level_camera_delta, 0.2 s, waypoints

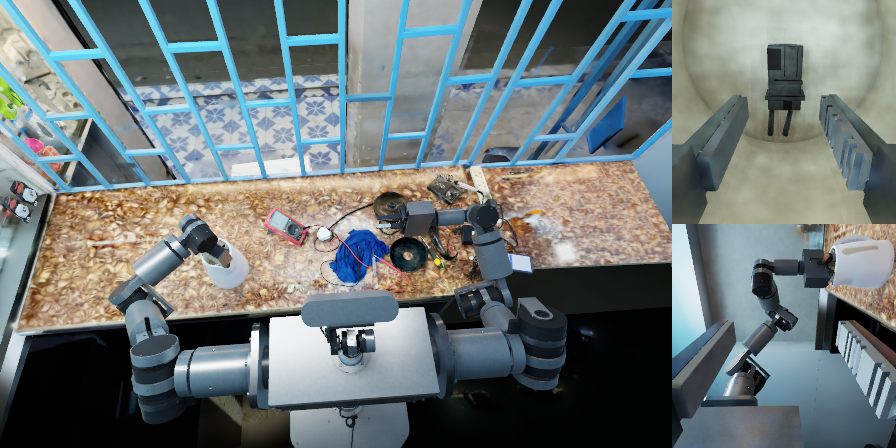R 114 995 534, -100 3 -6, 3 100 0, 49. L -451 1224 502, -1 100 -1, 85 0 -53, 35. Camera 1332, -2 88 47, 100 2 0

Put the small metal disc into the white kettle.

R496501497500499500499 L500500500500500500504
